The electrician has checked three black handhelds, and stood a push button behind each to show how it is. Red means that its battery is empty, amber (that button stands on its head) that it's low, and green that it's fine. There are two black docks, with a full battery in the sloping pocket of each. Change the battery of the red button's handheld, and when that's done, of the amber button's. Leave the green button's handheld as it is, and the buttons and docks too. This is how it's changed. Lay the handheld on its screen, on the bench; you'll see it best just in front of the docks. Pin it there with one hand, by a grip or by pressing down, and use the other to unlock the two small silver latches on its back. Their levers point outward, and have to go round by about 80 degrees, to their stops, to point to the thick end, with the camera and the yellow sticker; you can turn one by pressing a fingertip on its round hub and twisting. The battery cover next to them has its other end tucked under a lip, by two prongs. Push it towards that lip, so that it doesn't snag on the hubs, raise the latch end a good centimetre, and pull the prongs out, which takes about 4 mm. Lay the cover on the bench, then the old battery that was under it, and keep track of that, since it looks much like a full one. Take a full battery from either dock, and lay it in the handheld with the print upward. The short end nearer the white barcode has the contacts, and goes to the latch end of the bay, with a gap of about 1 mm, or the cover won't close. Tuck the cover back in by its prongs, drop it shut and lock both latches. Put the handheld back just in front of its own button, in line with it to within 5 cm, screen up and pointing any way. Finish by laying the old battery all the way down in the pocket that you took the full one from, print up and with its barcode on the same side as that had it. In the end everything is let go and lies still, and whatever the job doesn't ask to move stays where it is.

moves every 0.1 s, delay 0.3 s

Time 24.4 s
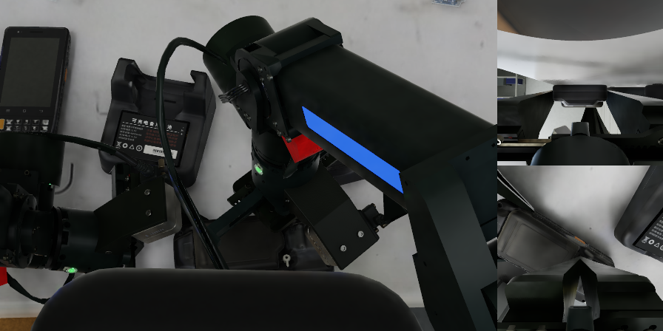C560 R507702354500600501577499564000 L489707347589545509490500600068

R498497484
R498496494
R498499498
R499503497
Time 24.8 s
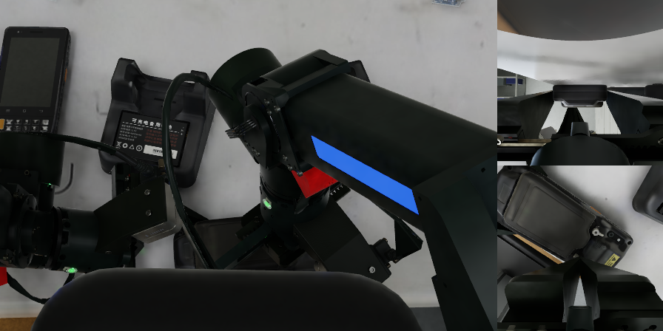C560 R508702345501600500577499564000 L489707347589545509490500600068

R499506497
R499508497
R499507497
R499506497
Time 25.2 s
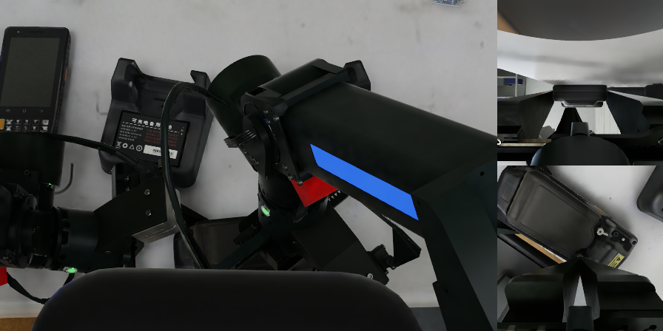C560 R507703345500600501577499564000 L489707347589545509490500600068

R499506497
R499506497
R499506497499477500500
R499506497499455500500
R499506497499441499500
R499506497499437499500
R499506497499436499500
